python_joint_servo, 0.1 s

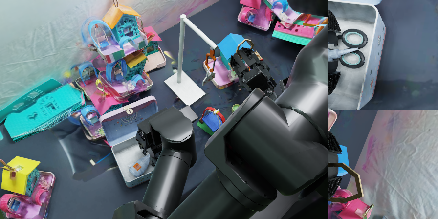R joints 20 -25 47 -110 -1 17 -74, 304 -187 140, 89 -41 -21, -27 -82 50, 6. L joints -13 48 -62 -117 -50 52 -67, 293 223 29, 13 4 -99, -98 16 -12, 25. Camera -22 469 1084, 33 -33 -89, -70 -71 0
right.servo_j([0.354, -0.435, 0.812, -1.915, -0.020, 0.289, -1.295])
right.gripper.move(0.006)
left.servo_j([-0.233, 0.845, -1.082, -2.036, -0.872, 0.916, -1.164])
left.gripper.move(0.025)

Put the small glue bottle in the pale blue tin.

right.gripper.move(0.000)
left.servo_j([-0.242, 0.873, -1.086, -2.109, -0.902, 0.953, -1.223])
left.gripper.move(0.026)
